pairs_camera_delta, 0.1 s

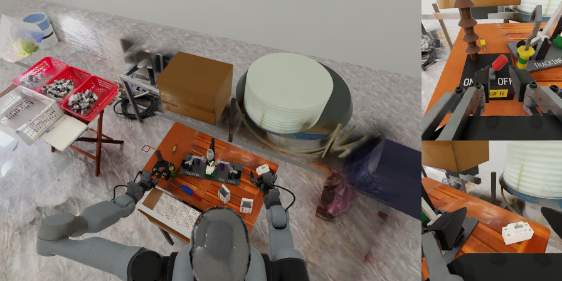R 264 152 1344, -11 -63 77, 99 -12 5, 98. L -287 173 1399, 42 -45 79, 89 36 -27, 29. Camera 1338, -2 -57 -82

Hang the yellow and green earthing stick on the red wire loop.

L: position x=+4 y=+5 z=-3 rotation rx=+0.6 ry=+0.0 rz=-0.1 grip=+1
